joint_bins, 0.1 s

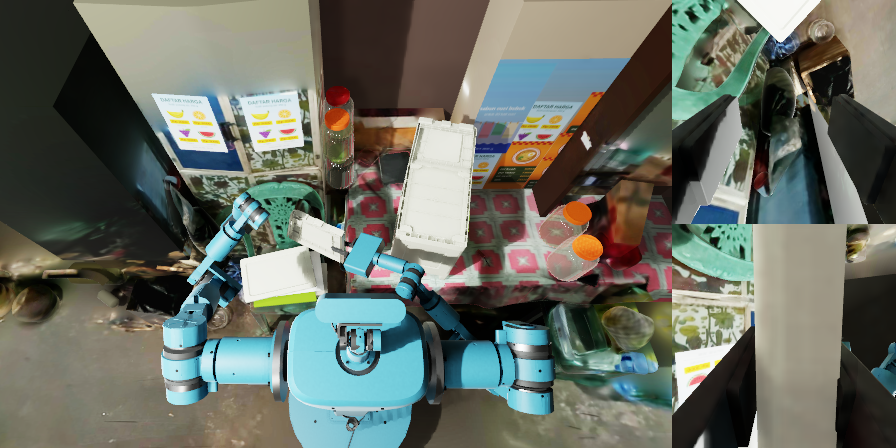R joints 113 -97 43 100 26 -48 -11, 441 56 304, 43 85 -29, -89 45 0, 24. L joints -126 -80 131 -108 -11 131 84, 519 429 289, 18 32 -93, -85 52 1, 48. Camera -147 24 1524, 49 3 -87, 2 -100 -2

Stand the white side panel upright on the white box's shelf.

135 135 132 139 138 119 131 0 128 128 128 128 128 128 128 169
